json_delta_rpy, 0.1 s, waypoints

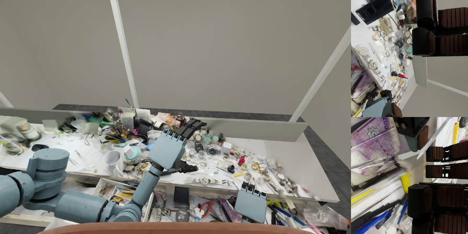R 362 -332 -13, 23 -30 -92, -56 74 -38, 14, tips -72 -80 101, -70 -101 105, -48 -114 105, -14 -81 61, 5 -92 53. L 398 -62 285, 26 -56 -79, 89 -18 41, 146, tips -81 47 121, -117 209 88, -92 222 83, -12 83 62, 8 92 53. Base. Camera 57 0 726, 78 1 -63, 1 -100 -1

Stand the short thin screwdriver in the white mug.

{"right": {"position": {"x": 0.2, "y": -0.1, "z": 0.5}, "rotation": {"roll": -0.2, "pitch": -0.7, "yaw": 0.2}, "grip": 0.04, "thumb": {"thumb_x": 0.2, "thumb_y": -1.6, "thumb_z": -1.9}, "index": {"index_x": 1.1, "index_y": 2.8, "index_z": -2.0}, "middle": {"middle_x": 3.9, "middle_y": 10.7, "middle_z": -7.3}, "little": {"little_x": 0.0, "little_y": -0.1, "little_z": 0.2}}, "left": {"position": {"x": 0.2, "y": -0.1, "z": 1.0}, "rotation": {"roll": -0.4, "pitch": 0.2, "yaw": -0.1}, "grip": 1.00, "thumb": {"thumb_x": -0.1, "thumb_y": 0.3, "thumb_z": 0.0}, "index": {"index_x": -0.7, "index_y": 1.1, "index_z": -1.3}, "middle": {"middle_x": -0.3, "middle_y": 0.5, "middle_z": -0.6}, "ring": {"ring_x": 0.0, "ring_y": -0.3, "ring_z": -0.6}, "little": {"little_x": 0.0, "little_y": -0.1, "little_z": -0.2}}, "base": {"forward": -0.1, "left": 0.1, "turn_left": 0.0}}
